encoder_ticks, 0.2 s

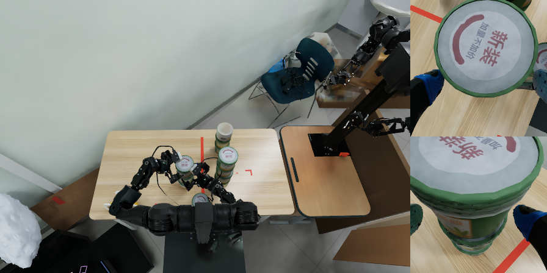R joints 8 18 -45 109 18 1 -35, 285 72 223, 60 68 -42, 75 -66 -1, 93. L joints -32 -60 30 108 -75 -34 64, 291 115 269, 27 -59 -76, -92 -40 -1, 94. Camera -153 18 1322, 51 -3 -86, -3 -100 2
2139,2251,1539,3286,2256,2061,1650,93,1685,1370,2391,3282,1198,1666,2777,94

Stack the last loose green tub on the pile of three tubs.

2117,2283,1549,3333,2264,2061,1641,95,1692,1325,2374,3292,1161,1654,2777,95
